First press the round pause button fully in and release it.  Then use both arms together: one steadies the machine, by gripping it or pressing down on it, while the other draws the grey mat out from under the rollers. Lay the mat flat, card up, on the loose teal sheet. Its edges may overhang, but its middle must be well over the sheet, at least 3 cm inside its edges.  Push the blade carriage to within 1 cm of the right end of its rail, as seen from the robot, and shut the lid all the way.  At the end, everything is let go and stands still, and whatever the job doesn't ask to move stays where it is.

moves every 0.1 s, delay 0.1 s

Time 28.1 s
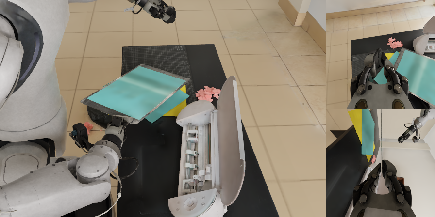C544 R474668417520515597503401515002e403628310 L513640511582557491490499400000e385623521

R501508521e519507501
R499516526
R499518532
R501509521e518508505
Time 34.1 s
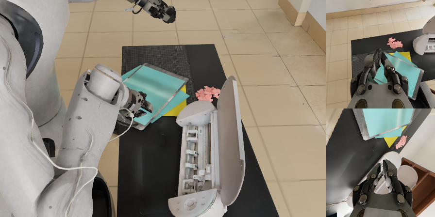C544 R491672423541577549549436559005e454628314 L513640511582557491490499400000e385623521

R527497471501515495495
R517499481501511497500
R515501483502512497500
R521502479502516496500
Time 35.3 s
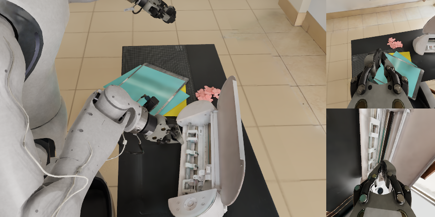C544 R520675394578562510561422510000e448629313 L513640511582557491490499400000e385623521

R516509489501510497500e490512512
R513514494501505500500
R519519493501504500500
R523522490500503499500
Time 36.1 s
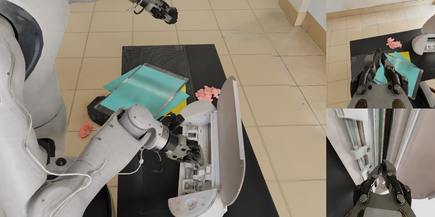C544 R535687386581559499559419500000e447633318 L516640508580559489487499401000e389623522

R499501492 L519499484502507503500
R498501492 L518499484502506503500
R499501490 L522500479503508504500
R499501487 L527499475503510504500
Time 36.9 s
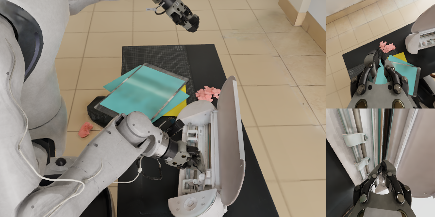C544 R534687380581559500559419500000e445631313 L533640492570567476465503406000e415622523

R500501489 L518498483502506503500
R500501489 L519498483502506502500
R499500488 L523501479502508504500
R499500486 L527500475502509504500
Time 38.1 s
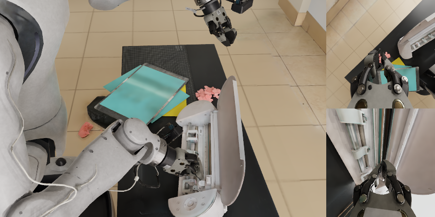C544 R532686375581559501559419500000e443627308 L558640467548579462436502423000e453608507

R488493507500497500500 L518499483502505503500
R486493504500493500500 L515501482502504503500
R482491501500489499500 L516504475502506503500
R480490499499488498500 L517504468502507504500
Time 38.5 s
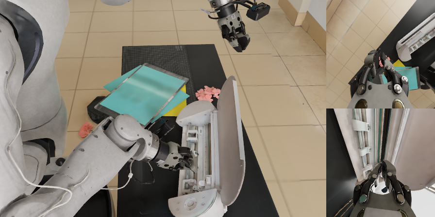C544 R527681378581558508557418504000e442624304 L566641457541582460429501430000e464599496

R487494498499493499500 L511502481502504503500
R483494497500492499500 L505504481501502502500
R476490497501488497500 L502508474501502501500
R475493494499488498500 L500509470501503501500
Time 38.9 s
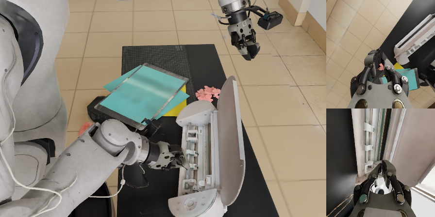C544 R521677378581555520553416511000e440615297 L570642447536584459425500434000e470591484

R472496488500490498500 L498508472
R469496484501490496500 L495511473
R467501482499490497500 L494511472
R479503487499494499500 L495508482
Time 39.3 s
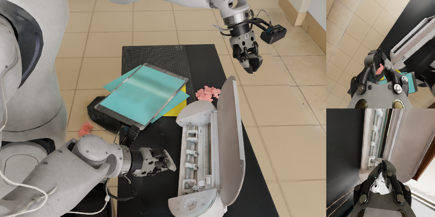C544 R510674374581549533546413517000e438601289 L569645435534584458423500436000e471590478

R483502489500495499500 L496506487
R484500491501495498500 L497506488
R483503489499496499500 L496506486
R486502491500496499500 L497505489
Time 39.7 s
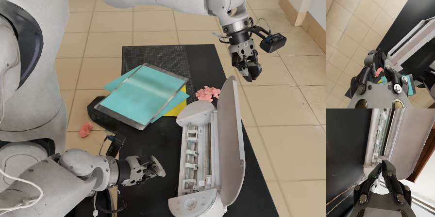C544 R504674370579546539542411520000e438593286 L568647429534584458423499436000e470592475

R488502494500497500500 L497505492
R491502494499498500500 L498504493
R492501496 L498504494
R493501497500498500500 L498503495
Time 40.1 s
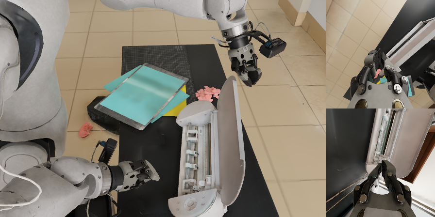C544 R500674367579545542540411521000e438589285 L567648425534584458423499436000e470593474

R494501497 L498504497
R494500497500498499500 L499503496
R493500497 L499503496
R495502497 L499503498
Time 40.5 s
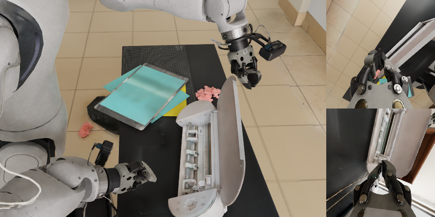C544 R498674366578544544538410521000e439587285 L567649423534584458423499436000e470593473

R497502499 L499502500
hold
hold
L500502502
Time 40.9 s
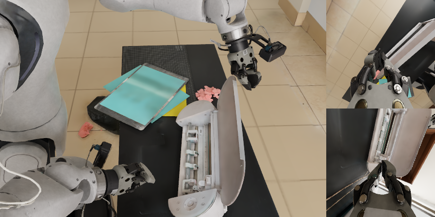C544 R497674366578544544538410522000e439587285 L566649422534584458423499436000e470594472

L500502502
L500502502
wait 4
L485500501
L470499502
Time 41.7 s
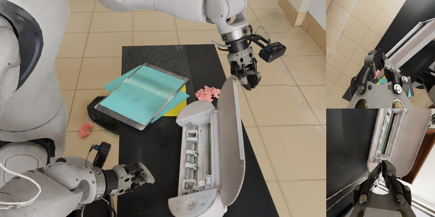C544 R497674366578544545539410522000e439587285 L565650423534585459423500436000e469595474

L474501501
L473504502
L467504504
L473504503
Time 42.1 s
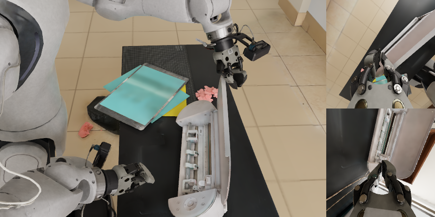C544 R497674366578544545539410522000e439587285 L554649424535584459423500436000e463607483

L473505502
L468504503
L474504502e488508521
L474507502e488506522
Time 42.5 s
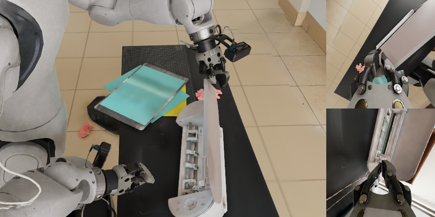C544 R497674366578544545539410522000e439587285 L543651425534584458423499436000e456615491

L470511504
L475510502
L476514502
L473519502e483507518
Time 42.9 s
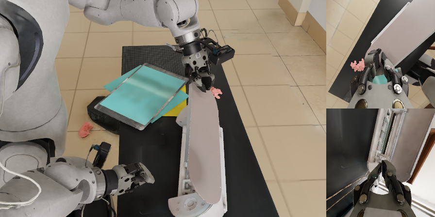C544 R497674366578544545539410522000e439587285 L533654426535584458423500436000e450618498

L477517501e488502516
L480520501
L479525500
L482523500
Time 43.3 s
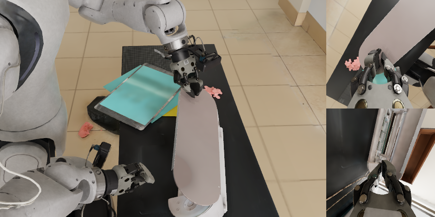C544 R497674366578544545539410522000e439587285 L525661426535584458423500436000e445621503

L486524499
L488529498
L488526499
L493524500
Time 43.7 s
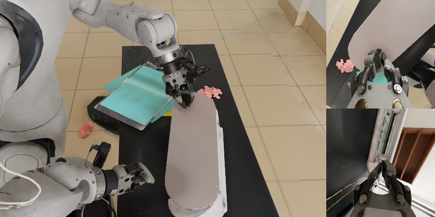C544 R497674366578544545539410522000e439587285 L519672425534584458423500436000e439624504

L498522499
L497519499
L500515498
L503513498
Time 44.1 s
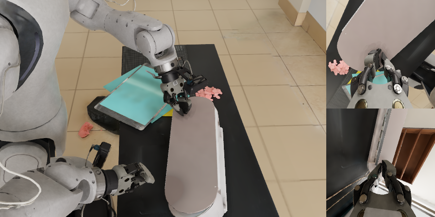C544 R497674366578544545539410522000e439587285 L519679425534584458423500436000e438626503

L502513498
L501510498
L501508499
L502507500
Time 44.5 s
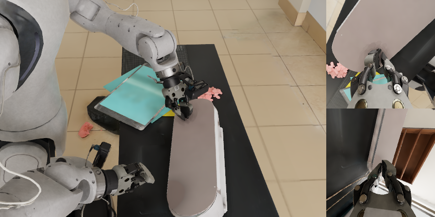C544 R497674366578544545539410522000e439587285 L520684425534584458423500436000e438627502

L502506500
L501506501
L499505503
L499503503
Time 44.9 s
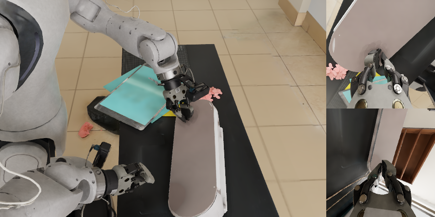C544 R497674366578544545539410522000e439587285 L520686425534584458423500436000e438627501

L499503502
L499503502
L499503502
L499503502
L499503502
L499503502
L499503502
L499503502
L499503502
L499503502
L499503502
L499503502
R500500500500500500530 L493491502
R500500500500500500530 L487480502
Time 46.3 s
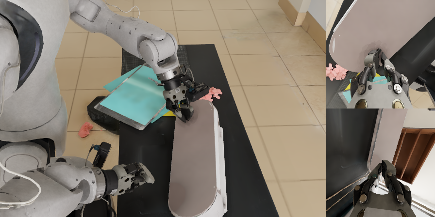C544 R497674366578544545539410522004e439587285 L520686425534584458423500436000e438627502

R500500500500500500540 L490471505500500500536
R500500500500500500535 L495470511500500500536
R500500500500500500540 L499472515500500500540
R500500500500500500539 L501476514499500499540
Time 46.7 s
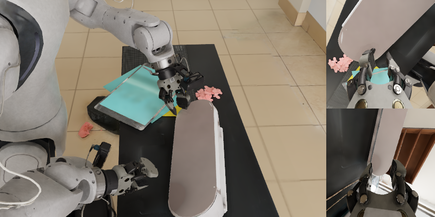C544 R497674366578544545539410522058e439587285 L515676428533585459423499437034e436625506

R500500500500500500525 L501480512499500499538
R500500500500500500510 L500489507500500500523
R500500500500500500532 L501490505500500499540
R500500500500500500531 L500490506500500500540
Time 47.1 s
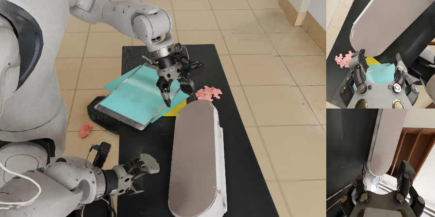C544 R497674366578544545539410522095e439587285 L515670432533585458423499437083e436623510

R500500500500500500519 L501489507500499500531
L501490505500499499513
L500492504
L500494504
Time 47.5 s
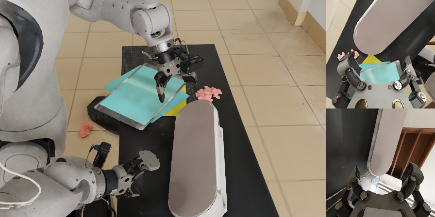C544 R497674366578544545539410522119e439587285 L515667434534585459423500436120e435622511

L501494504
L501493503
L501493503e503492507
L500495502e503493506
